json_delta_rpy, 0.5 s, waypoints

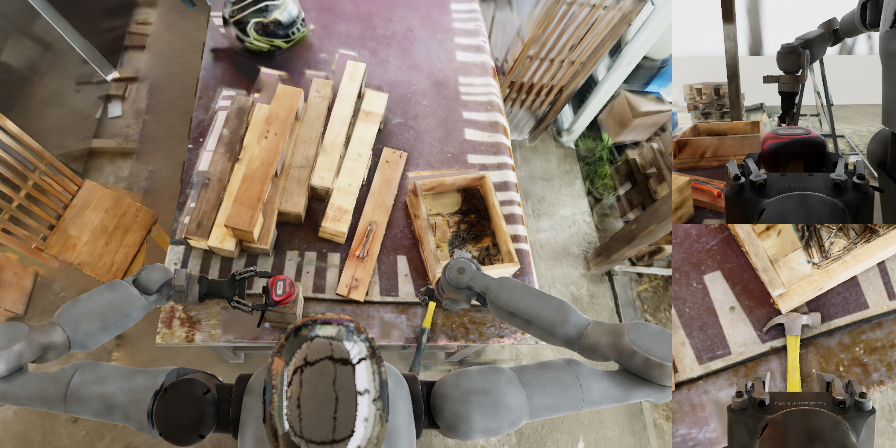R 278 -294 77, 5 -1 -100, -37 -93 -1, 57. L 276 125 230, -1 -99 -11, -100 1 0, 71. Camera -37 -5 1282, 43 -1 -90, 0 -100 1

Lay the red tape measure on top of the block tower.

{"right": {"position": {"x": 0.6, "y": -4.3, "z": -62.5}, "rotation": {"roll": -0.2, "pitch": 1.2, "yaw": 0.2}, "grip": 0.51}, "left": {"position": {"x": 0.2, "y": 0.7, "z": -21.4}, "rotation": {"roll": -0.3, "pitch": 0.7, "yaw": 0.6}, "grip": 0.58}}
